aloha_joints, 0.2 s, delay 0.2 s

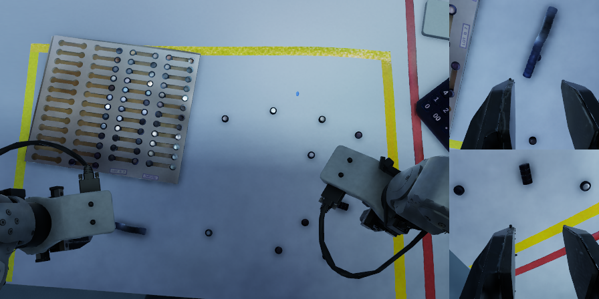R joints -62 -68 49 -28 78 92 4, 199 -181 85, 0 1 -100, 86 -50 0, 33. L joints 8 91 4 -44 -22 48 -55, 166 200 84, 6 -25 -97, -98 -19 -1, 32. Camera 155 -1 689, 19 3 -98, 3 -100 -3
[0.143, 1.586, 0.066, -0.769, -0.379, 0.830, -0.958, 0.40, -1.084, -1.183, 0.852, -0.490, 1.369, 1.605, 0.066, 0.42]

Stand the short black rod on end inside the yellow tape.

[-0.399, 1.511, -0.565, -0.866, -0.147, 1.060, -1.033, 0.40, -1.345, -0.983, 1.223, -0.255, 1.624, 1.605, -0.202, 0.40]
